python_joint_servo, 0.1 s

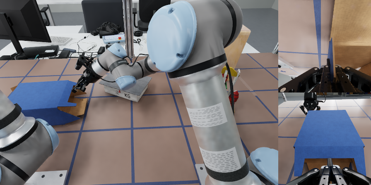R joints 122 -53 96 -163 -49 -49, 464 274 131, -3 76 -64, 100 4 0, 0. L joints -27 -110 -112 -90 71 -24, 346 575 67, -1 -70 -71, 100 4 -5, 4. Camera -168 -14 644, 76 -4 -65, -5 -100 -1
right.servo_j([2.125, -0.922, 1.669, -2.838, -0.851, -0.852])
right.gripper.move(0.000)
left.servo_j([-0.465, -1.919, -1.960, -1.562, 1.245, -0.411])
left.gripper.move(0.004)

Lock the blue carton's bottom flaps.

right.servo_j([2.161, -0.834, 1.618, -2.905, -0.874, -0.808])
left.servo_j([-0.463, -1.915, -1.971, -1.546, 1.243, -0.405])
left.gripper.move(0.000)
